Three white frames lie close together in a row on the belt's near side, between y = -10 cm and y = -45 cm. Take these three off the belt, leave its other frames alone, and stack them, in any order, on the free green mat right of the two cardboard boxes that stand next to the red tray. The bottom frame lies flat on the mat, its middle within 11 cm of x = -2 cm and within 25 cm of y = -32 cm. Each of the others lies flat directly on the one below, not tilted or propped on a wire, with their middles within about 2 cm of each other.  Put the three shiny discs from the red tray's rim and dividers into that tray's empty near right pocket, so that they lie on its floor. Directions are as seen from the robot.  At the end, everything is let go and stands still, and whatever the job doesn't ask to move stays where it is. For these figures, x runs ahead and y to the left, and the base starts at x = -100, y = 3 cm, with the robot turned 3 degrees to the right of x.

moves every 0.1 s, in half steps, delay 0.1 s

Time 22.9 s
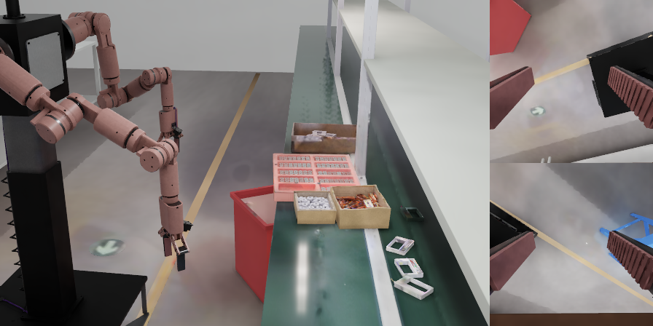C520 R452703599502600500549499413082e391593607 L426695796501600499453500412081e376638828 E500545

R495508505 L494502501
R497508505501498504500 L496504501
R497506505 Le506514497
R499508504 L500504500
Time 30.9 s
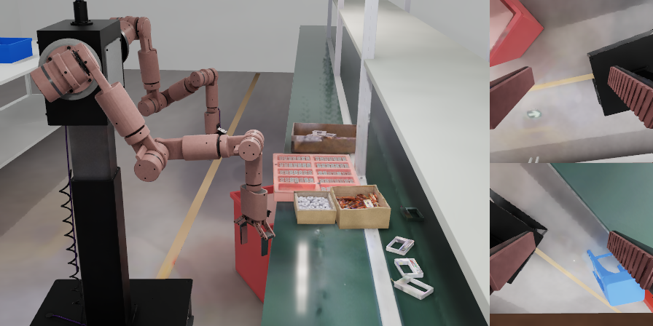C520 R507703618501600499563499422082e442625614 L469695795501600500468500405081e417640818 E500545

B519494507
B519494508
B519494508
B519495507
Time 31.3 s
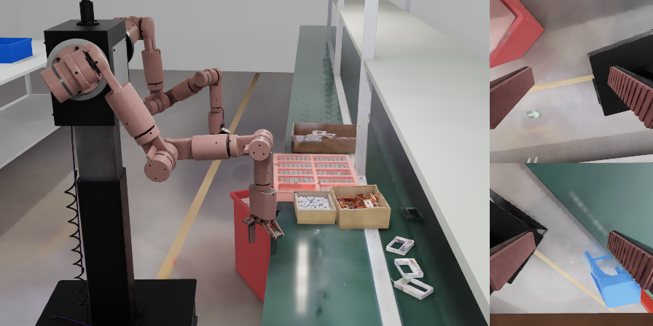C520 R513703619501600499564499423082e448625613 L473695795501600500469500405081e420640817 E500545

B519495507
B519495507
B519495507
B519495507
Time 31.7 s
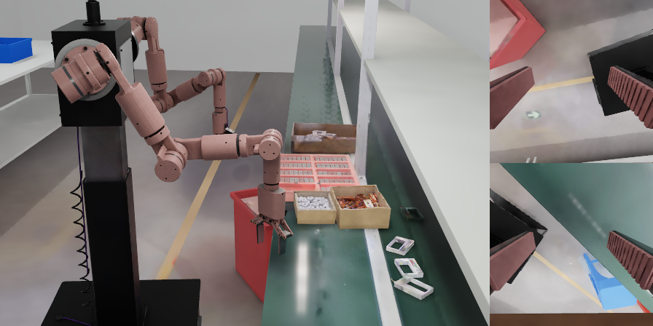C520 R520703620501600499565499424082e455625613 L476695795501600500470500404081e423640817 E500545

B519495507
B519495507
B519495507
B519495507
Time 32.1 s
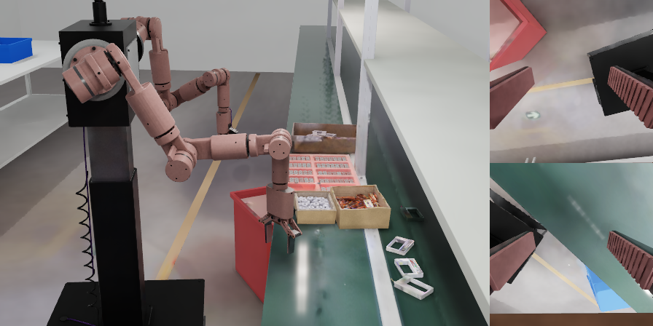C520 R526703621501600499566499425082e461625613 L480695795501600500472500404081e427640817 E500545

B519494507
B519494507
B519494507
B519495508
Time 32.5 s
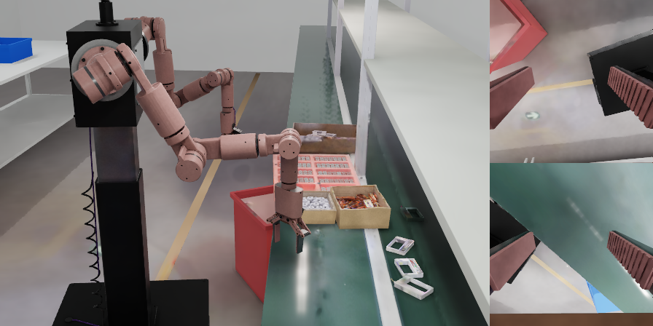C520 R532703622501600499567499426082e467625613 L484695796501600500473500404081e430640816 E500545

B519495508
B519495507
B519495507
B519495507
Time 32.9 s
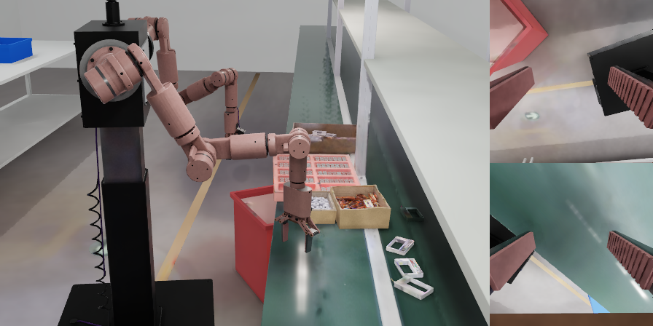C520 R538703623501600499568499427082e473625614 L488695796501600500474500403081e434640816 E500545

B519495507
B519495507
B519495507
B519495507
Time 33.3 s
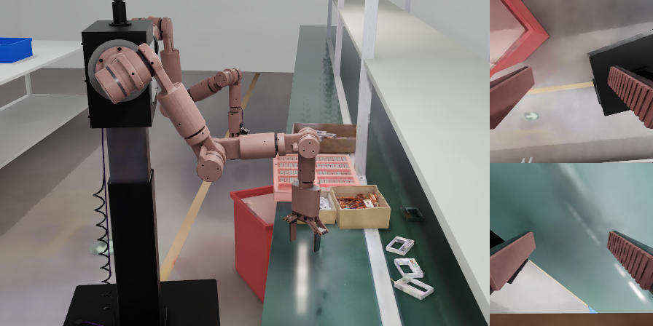C520 R544703624501600499569499427082e480625614 L491695796501600500476500403081e437640815 E500545

B519495507
B519495507
B519495507
B519495507
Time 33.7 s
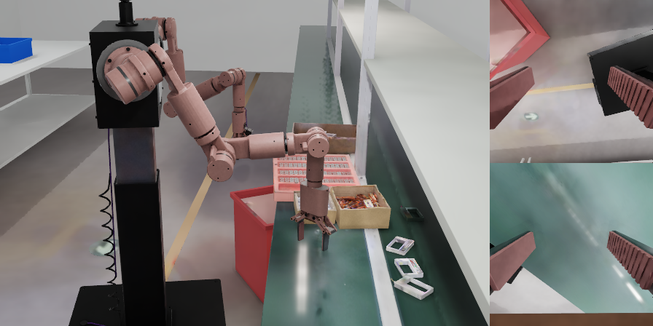C520 R550703625501600499570499428082e486625614 L495695797501600500477500403081e441640815 E500545

B519496507
B519496507
B519496507
B519496508
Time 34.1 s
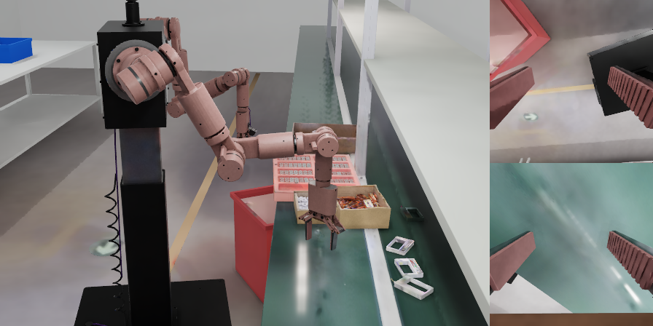C520 R556703626501600499571499429082e492625614 L499695797501600500478500402081e444640815 E500545

B519496508
B519496507
B519496507
B520496507
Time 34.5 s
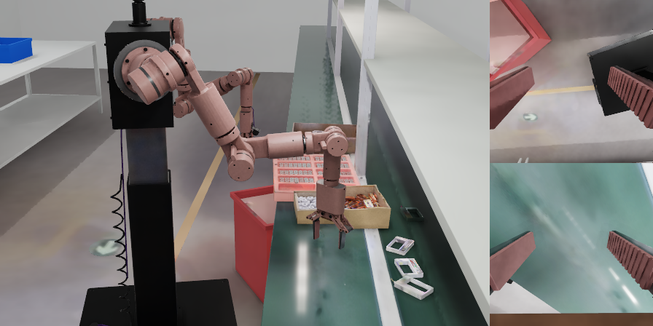C520 R562703627501600499572499430082e498625615 L502695798501600500480500402081e447640814 E500545

B520496507
B520496507
B519496507
B519497507
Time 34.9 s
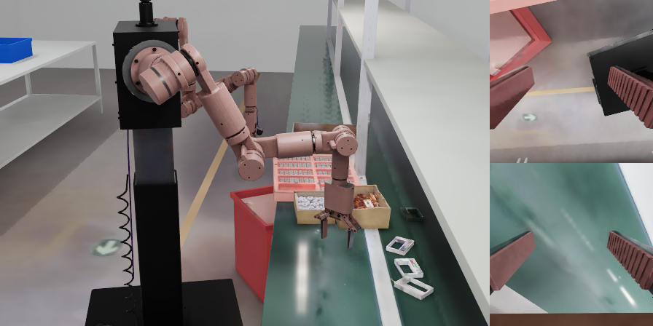C520 R568703629501600499573499431082e504625615 L506695798501600500481500402081e451640814 E500545

B519497507
B519497507
B519496507
B520496508
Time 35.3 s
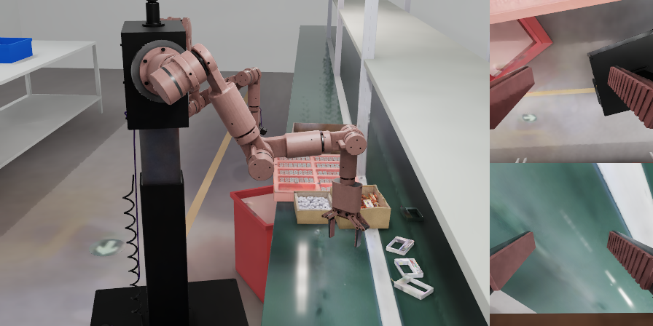C520 R574703630501600499574499432082e510625616 L510695799501600500482500402081e454640814 E500545

B520496507
B520496507
B519496507
B519496507
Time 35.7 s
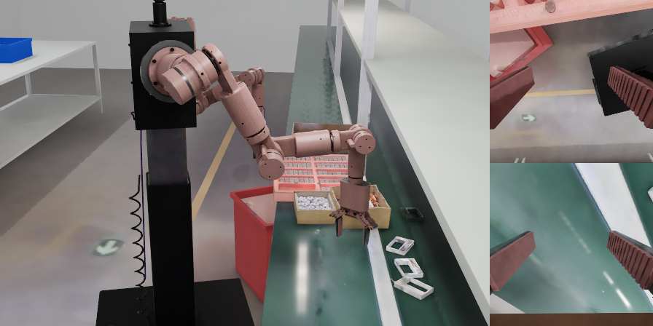C520 R580703632501600499575499433082e517625616 L513695800501600500484500401081e458640814 E500545

B519496507
B519497507
B520497507
B520497507
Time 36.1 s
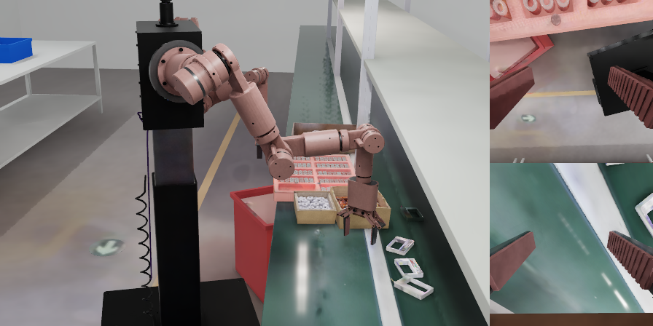C520 R586703633501600499575499434082e523625617 L517695800501600500485500401081e461640814 E500545

B520496507
B519496507
B519496508
B519496508
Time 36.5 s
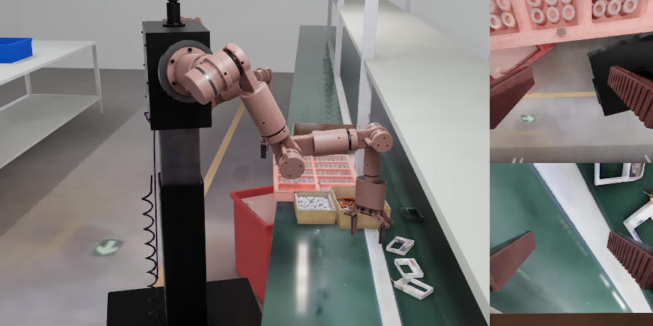C520 R592703635501600499576499435082e529625618 L521695801501600500486500401081e465640814 E500545

B519496507
B519496507
B519496507
B519496507
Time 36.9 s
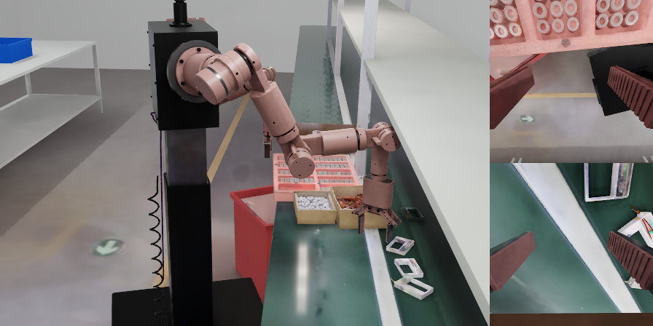C520 R597703637501600499577499436082e535625619 L524695802501600500488500401081e468640814 E500545

B520496507
B520496507
B520496507
B520497507
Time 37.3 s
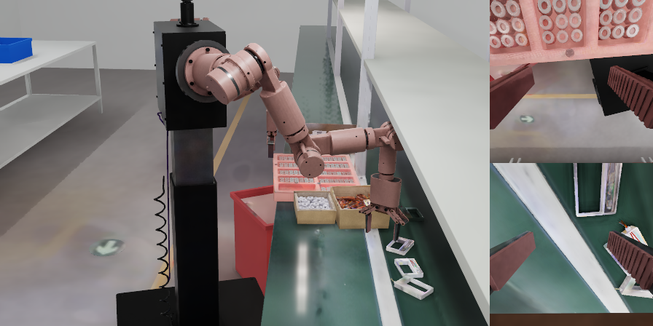C520 R603703639501600499578499438082e541625620 L528695803501600500489500401081e471640814 E500545

B519497507
B519497507
B519496507
B519496507
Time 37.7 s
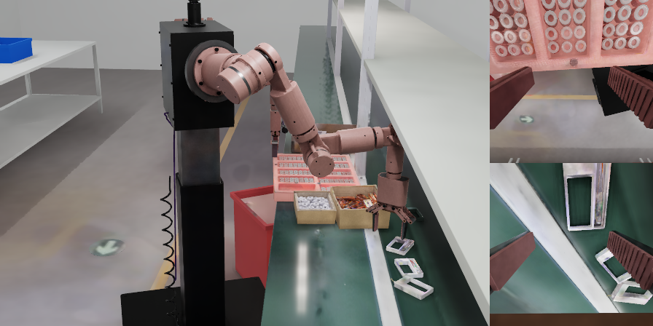C520 R609703641501600500579499439082e547625621 L531695804501600500490500400081e475640814 E500545

B519496507
B519496507
B520496507
B520496508
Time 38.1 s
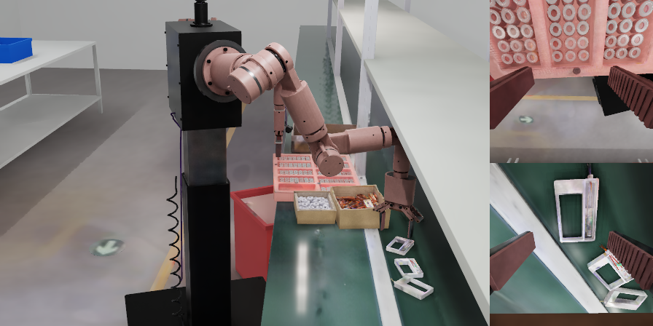C520 R615703643501600500580499440082e553625623 L535695805501600500492500400081e478640815 E500545

B520496508
B520496507
B519496507
B519496507
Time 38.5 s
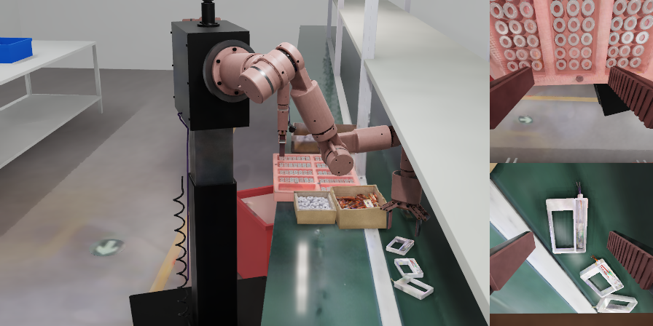C520 R621703645501600500581499441082e559625624 L538695806501600500493500400081e482640815 E500545

B519496507
B519496507
B519496507
B519496507
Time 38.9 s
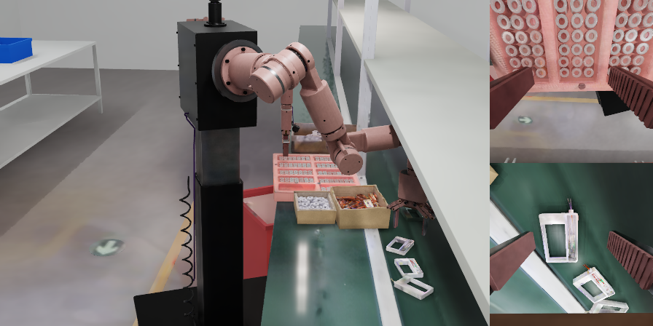C520 R626703647501600500581499442082e565625625 L542695807501600500494500400081e485640815 E500545

B515497505
B510499503
B505500502
hold
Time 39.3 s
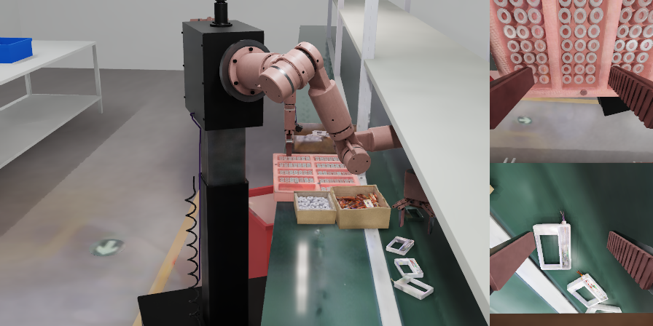C520 R631703649501600500582499443082e570625626 L545695808501600500495500400081e488640815 E500545

hold
hold
hold
R490506497 L490506497500500500460
R481512494 L479512492500500500460
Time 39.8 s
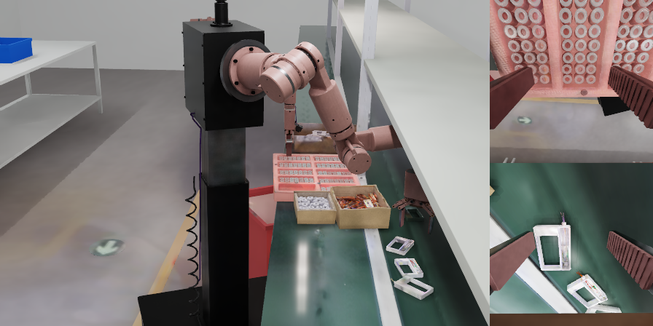C520 R631703649502600500582498443082e569626626 L545695808501600500495500400076e487640815 E500545

R478516496502500501500 L476514491500500500460
R478516496 L478512491499500502472
R481514494 L481510492499500502487
R483512495 L483508493
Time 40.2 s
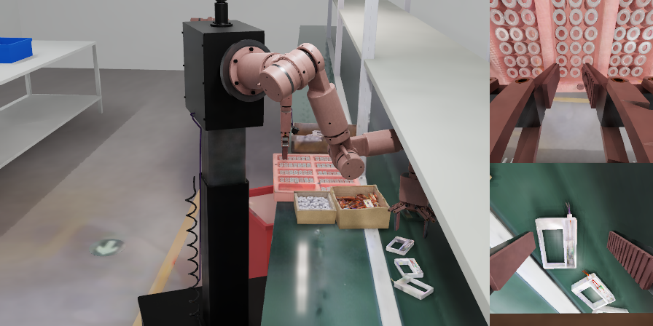C520 R627706648502600500582499442082e565629625 L540697806500600500495500400026e483641814 E500545

R485510495 L483508495
R487510496 L487508496
R489510497 L487508494
R489508497 L489508495
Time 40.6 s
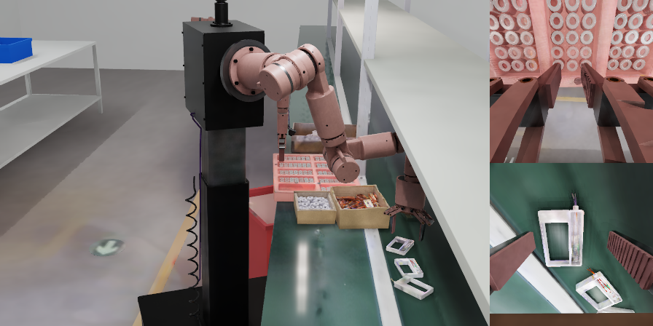C520 R623708647501600500582499442082e562631624 L537699805500600500495500400024e480642814 E500545

R490506497 L489506497
R492506498 L490506497
R492508498 L493506496
R492508498 L493504496
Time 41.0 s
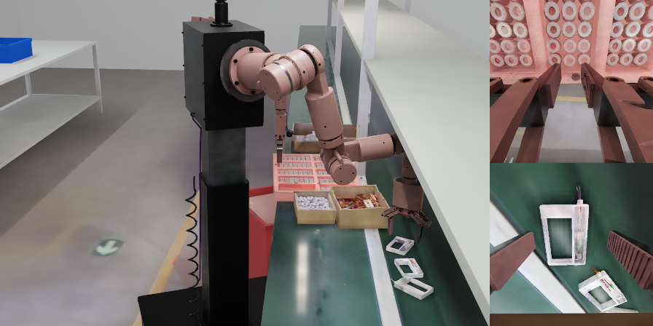C520 R622709646501600500582499442082e560632624 L535700804500600500495500400024e478643813 E500545

R494506498 L492504498
R494506498 L494504498
R496504501 L494504498
R496504499 L494504498
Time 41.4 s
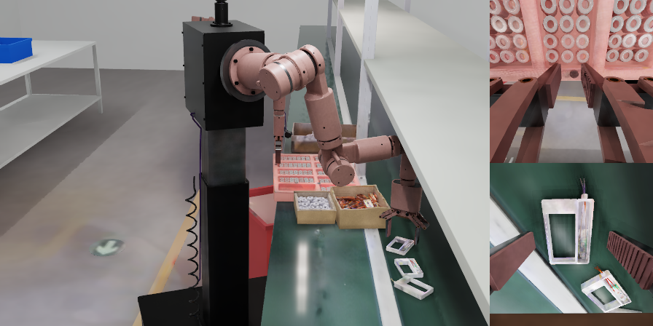C520 R620710646501600500582499442082e559633623 L534700804500600500495500400024e476643813 E500545

R498506499 L496504499
R498506499 L497504497
R498504499 L497504497
R500506500 L496504499
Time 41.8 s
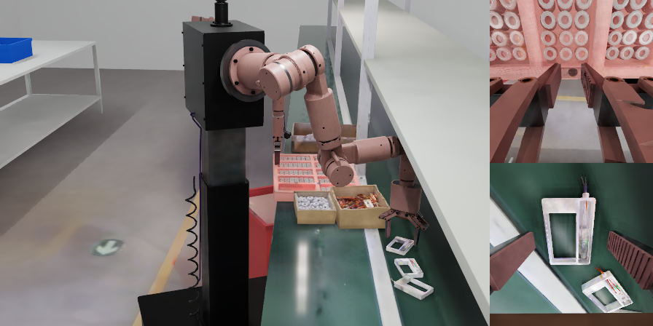C520 R620711646501600500582499442082e559633623 L533701803500600500495500400024e475643813 E500545

R500506500 L498506499
R500506500 L500506500
R500506500 L500506500
R500504500 L500506500
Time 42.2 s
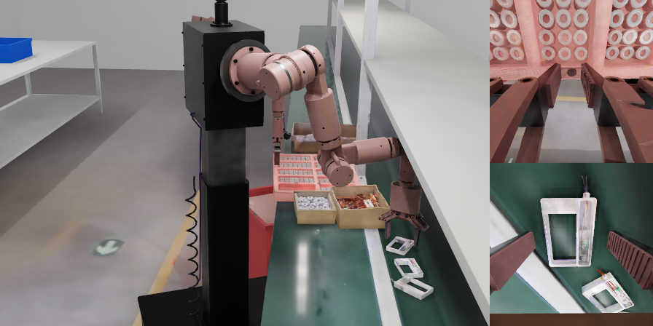C520 R620712646502600500582499442082e559633623 L533702803501600500495500400024e475643813 E500545

R500506500 L500506500
R498506499 L498506499
R498504499 L498504501
hold
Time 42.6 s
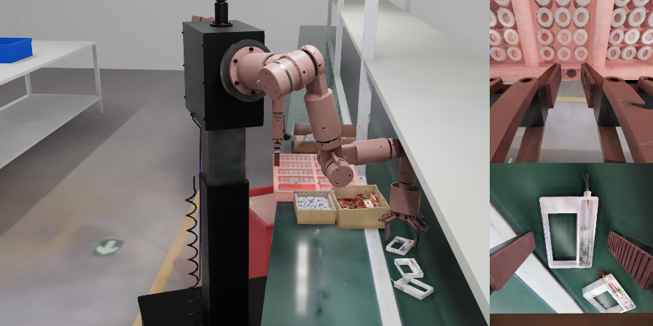C520 R620713646501600500582499442082e558633623 L533703803501600500496500400024e474643813 E500545

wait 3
L500502500
L500504500
L500506500
hold
hold
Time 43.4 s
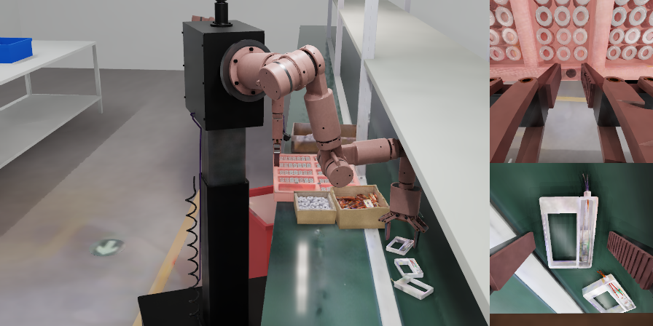C520 R620713646502600500582499442082e558633623 L533703803501600500496500400024e474643813 E500545

hold
hold
R500502500499500502462 L500502500500500500485
R500502500501500502462 L500502500500500500485
R502500501500500500472 L500502500500500500490
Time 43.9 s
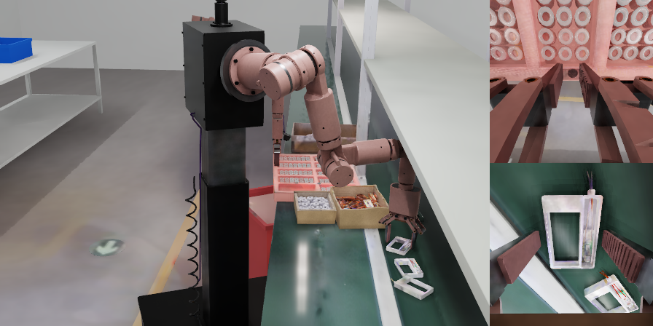C520 R619714646500600500582500443065e559633623 L533703803501600500496500400016e474643813 E500545

R500500500500500500488 L501500498
R500502500500500500488
R501502498500500500488
R500488500 L501494498
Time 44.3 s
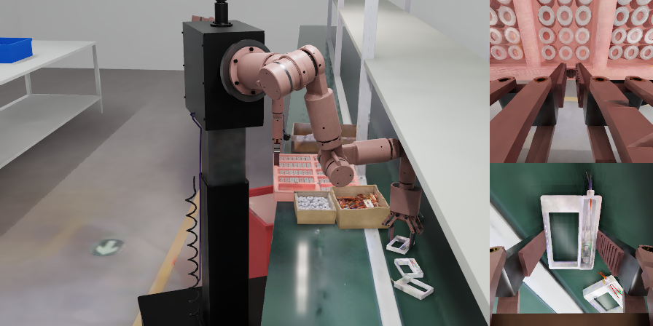C520 R620713646501600500582499443057e559633623 L532703803501600500496500400011e474643813 E500545

R500476500 L501484498
R500476500 L500482500
R502478501 L500484500
R502488501 L502492499
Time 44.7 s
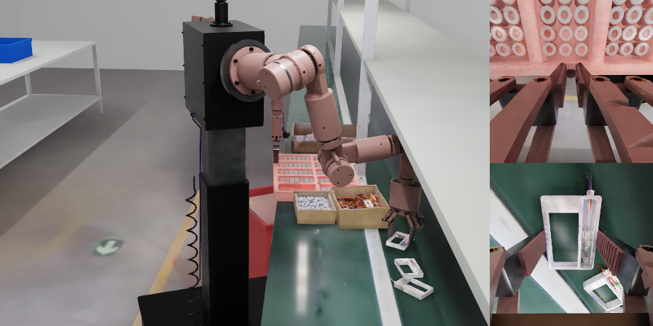C520 R619709646500600501582500442057e559633623 L532700803500600500496500400011e475643813 E500545

hold
hold
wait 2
R492502498500506500490 L502502488500506500500
R483502495500514500490 L503502476500512500500
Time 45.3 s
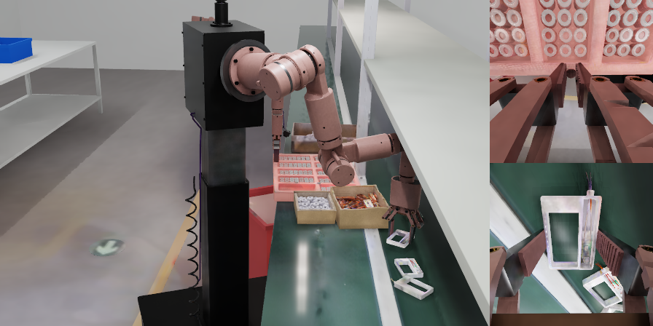C520 R619708646501600501581500442057e559633623 L532699802500600500495500400011e476643812 E500545

R480502496500516500490 L504502474500512500500
R482502497500514500490 L504502474500512500500
R480502496500516500490 L504502474500516500500
R480504496500520500490 L504502472500518500500
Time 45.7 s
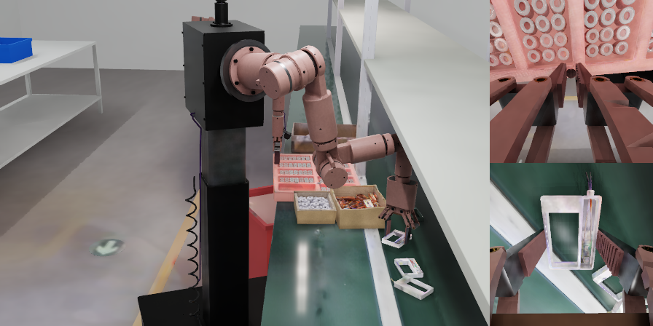C520 R616708645501600501574500433057e555635624 L533699797500600500485500401011e477643811 E500545

R480504496500520500490 L506502475500516500500
R480502496500520500490 L506502475500518500500
R480502496500522500490 L504500474500520500500
R480502496500524500490 L504500474500520500500
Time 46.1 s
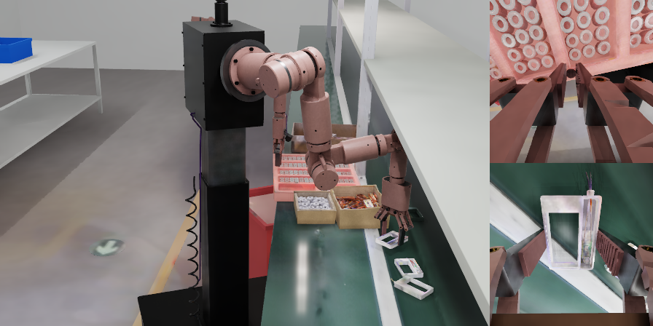C520 R612708644501600500563499422057e550636626 L534699791500600500472500404011e480643810 E500545

R482502497499524502490 L506502475500520500500
R482502497499524502490 L504502474500522500500
R482502497500526500490 L504502474498522499500
R480502496500526500490 L504502474498522499500
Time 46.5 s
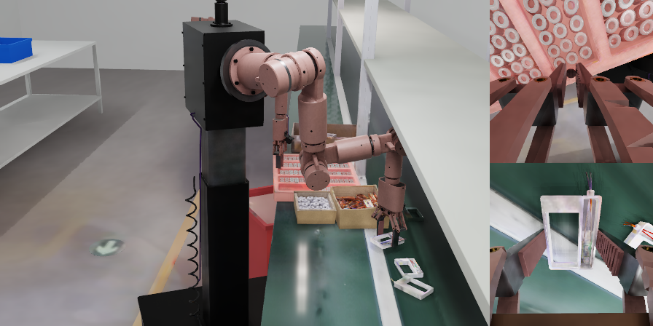C520 R608708643501600500546500411057e546636628 L534699785500600499457500410011e482643810 E500545

R480502496500526500490 L505502476500522500500
R480502496500526500490 L505502476500524500500
R482502497500526500490 L506500475500524500500
R482502497502528501490 L504500474500524500500
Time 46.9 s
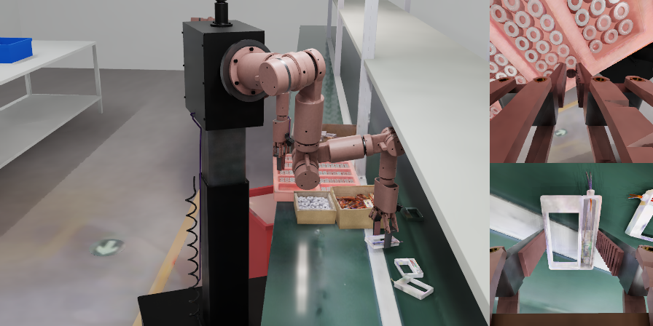C520 R603708642501600500527500404057e540636631 L535700779500600499441499419011e486642810 E500545

R480502496502528501490 L504502474501524498500
R480502496500528500490 L506502475501524498500
R480502498500528500490 L506502475500524500500
R480504498500528500490e483506493 L505502476500524500500
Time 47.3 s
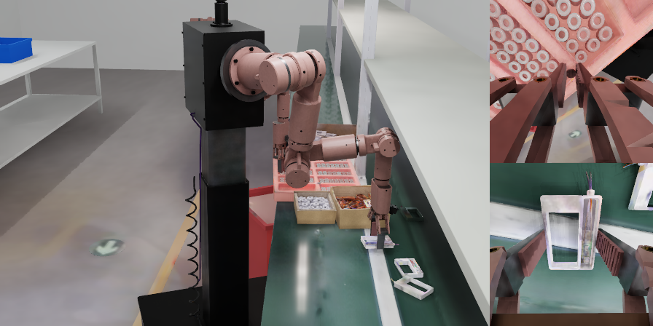C520 R599708641501600500506500400057e536635633 L536700774500600499427500432011e489642809 E500545

R482504497500528500490e486510485 L503500476500524500500
R483502495500526500490 L504500474500524500500
R480502496500528500490 L506502475500524500500
R480502496500528500490 L506502475500524500500
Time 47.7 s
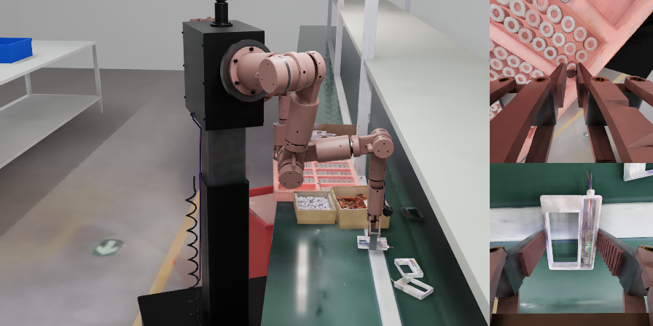C520 R596709640501600500484500401057e532636633 L537700768500600499416499447011e493641808 E500545

R480502496499526502490e488508486 L506500475500524500500e509502478
R482502497499526502490e490512478 L506500475500522500500e506502473
R485502493500524500490 L502502471500520500500
R483504495500524500490 L503502476500522500500
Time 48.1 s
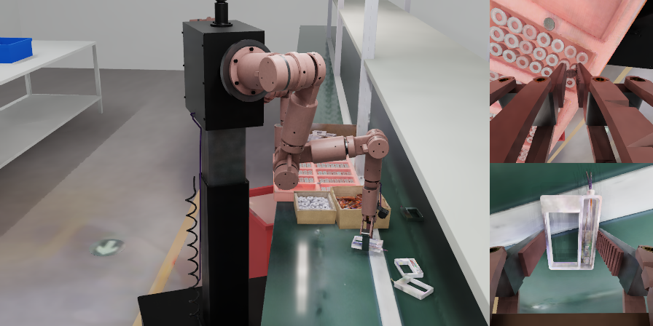C520 R592709639500600499463500407057e528636632 L538700762500600499407499462011e496640805 E500545

R480504498500526500490 L506502475500522500500
R478502496500524500490e484510478 L506502473501520498500e504502472
R480502496500522500490e486516469 L504500474500520500500e499504468
R483502493498520499490 L502500471500518500500
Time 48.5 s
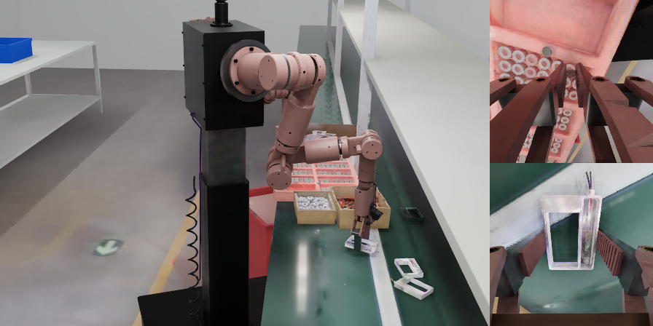C520 R587709638500600500446500416057e524636631 L539700756501600499402500479011e499639801 E500545

R481502494500522500490 L504502472500518500500
R480502496500520500490e485508481 L506502475500518500500
R480502496500518500490e488514469 L506500475500516500500e498502470
R483504495500514500490 L504500474500514500500e492504464
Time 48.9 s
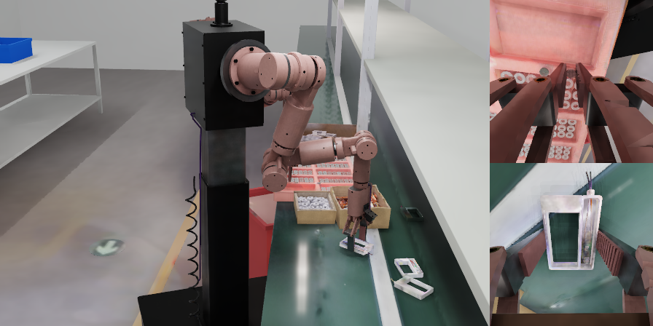C520 R583709637501600499433500426057e520637629 L540700751500600499400500493011e501639797 E500545

R483504495500514500490 L504502472498510499500
R485502495500512500490 L503502478500510500500
R489502497499510502490e498512470 L503500484500510500500
R490502499e501516461 L503504484500506500500e489504474
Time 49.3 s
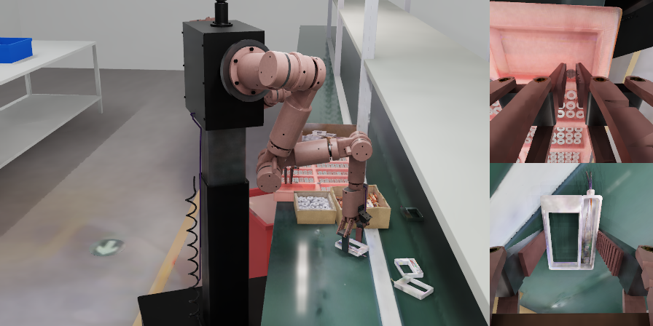C520 R580709636501600500426500433057e517637627 L540700746500600499400500501011e501639792 E500545

R492502493 L502506486e485506468
R491502495 L500506487
R492502498 L500508492
R492502498e497508476 L502510494
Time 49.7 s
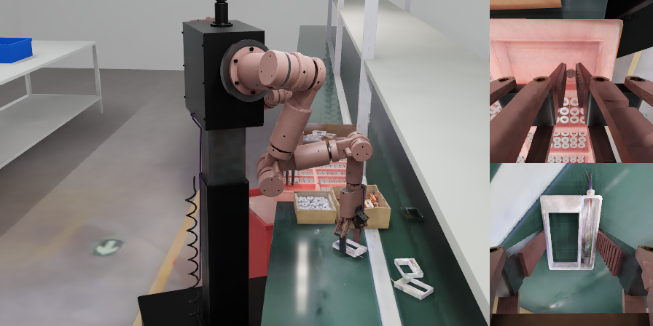C520 R578710635500600499425499434057e516639622 L541701743500600499400500503011e500639787 E500545

R492502498e498510470 L501512498
R495502496 L500512500e483506488
R494502500 L500510500e481508486
R494502500 L498510499
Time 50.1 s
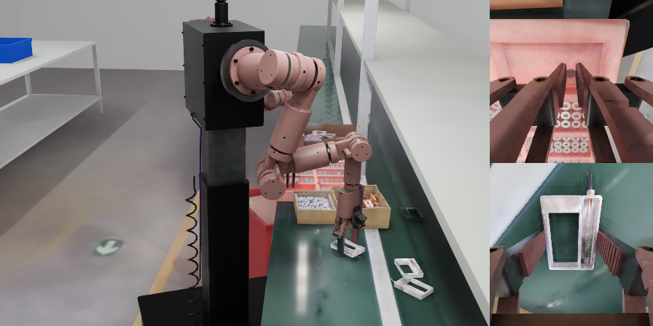C520 R577710635500600499425499434057e516640619 L542703743500600499400500503011e498639786 E500545

R494502498 L498510499
R494502498e499506481 L500508500
Re502506480 L500504500
R499502498 L500504500
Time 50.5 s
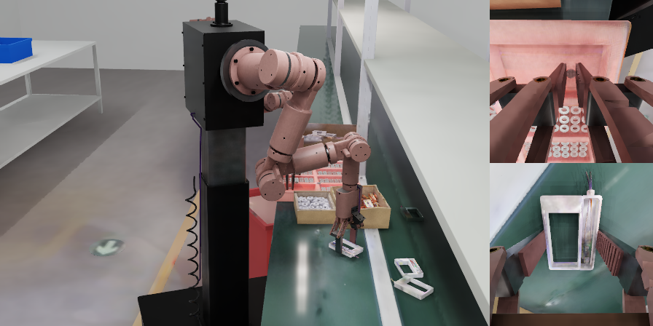C520 R575710635500600499425500434057e515640617 L541705742500600499400500503011e497639785 E500545

L499506502e488504492
R498504499 L499508502e486504490
R498504499 L498508499
R496504499 L500506500
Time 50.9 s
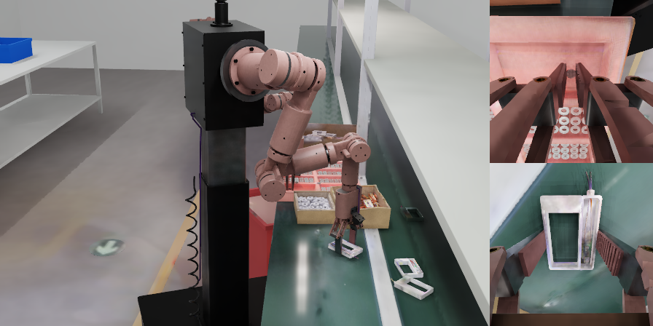C520 R575710635500600499425499434057e515641616 L541706743500600499400500503011e496640785 E500545

R498504499 L500504500
R498502499 L500506500
R498502499 L500506500
R498502499e500504487 L500504500
